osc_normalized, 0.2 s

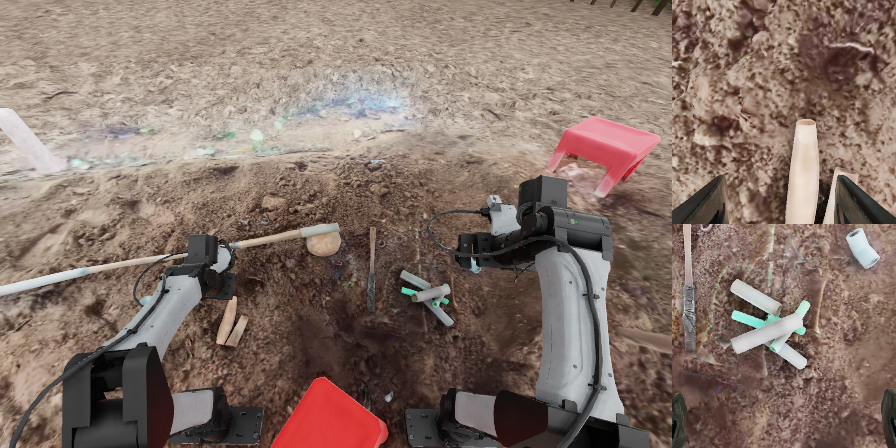R 271 -311 328, 46 1 -89, -2 -100 -3, 98. L 304 319 124, 43 16 -89, -1 -98 -18, 52. Camera -90 8 835, 66 -1 -75, 1 -100 2

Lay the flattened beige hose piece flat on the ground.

[0.000, 0.000, 0.000, 0.000, 0.000, 0.000, -1.00, 0.004, 0.004, -0.133, 0.027, 0.028, 0.001, -0.04]
